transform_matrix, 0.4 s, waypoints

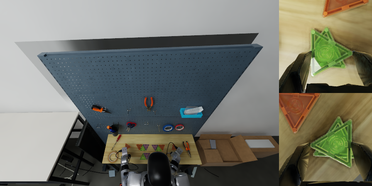R 230 -232 19, 28 -29 -92, -72 -69 0, 59. L 218 265 20, 38 7 -92, 21 -98 1, 59. Camera -51 79 1237, 69 5 -73, 3 -100 -4
right matrix: 0.636 -0.720 0.279 0.230 -0.660 -0.694 -0.286 -0.232 0.400 -0.003 -0.917 0.019; gripper: 0.059
left matrix: 0.900 0.207 0.383 0.218 0.194 -0.978 0.074 0.265 0.389 0.008 -0.921 0.020; gripper: 0.059

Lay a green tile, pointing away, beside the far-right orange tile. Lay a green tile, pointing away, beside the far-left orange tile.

right matrix: 0.641 -0.710 0.290 0.233 -0.653 -0.704 -0.281 -0.232 0.404 -0.009 -0.915 0.026; gripper: 0.049
left matrix: 0.902 0.200 0.382 0.219 0.188 -0.980 0.070 0.265 0.388 0.009 -0.922 0.026; gripper: 0.053
